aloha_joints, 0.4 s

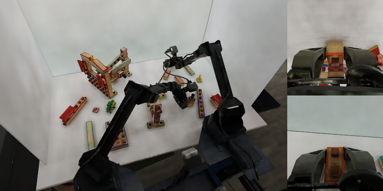R joints -10 57 -9 161 20 -167, 664 -364 26, 86 -1 -50, -2 -100 0, 31. L joints -59 55 -22 -33 38 63, 256 -268 20, -9 -48 -87, 99 -17 -1, 32. Camera -220 190 828, 60 -24 -76, -38 -92 -1
[-1.031, 0.963, -0.379, -0.574, 0.666, 1.100, 0.47, -0.170, 0.999, -0.156, 2.814, 0.350, -2.918, 0.46]

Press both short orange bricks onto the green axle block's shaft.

[-0.965, 0.772, -0.283, -0.548, 0.799, 0.938, 0.00, -0.157, 0.727, 0.093, 2.623, 0.282, -2.485, 0.00]
